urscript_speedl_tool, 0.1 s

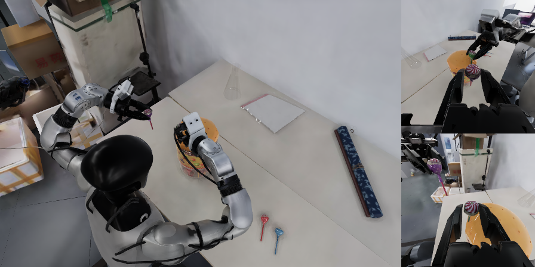R -62 681 578, -57 25 78, 81 2 59, 26. L -164 637 598, 94 32 -15, -15 -1 -99, 26. Camera 947, 0 78 63, 100 0 0

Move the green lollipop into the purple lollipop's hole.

speedl(in_tool([0.041, 0.003, -0.015, -0.01, 0.02, -0.06]), a=5) # right
rq_move(255) # right
speedl(in_tool([0.000, 0.000, 0.000, 0.00, 0.00, 0.00]), a=5) # left
rq_move(255) # left
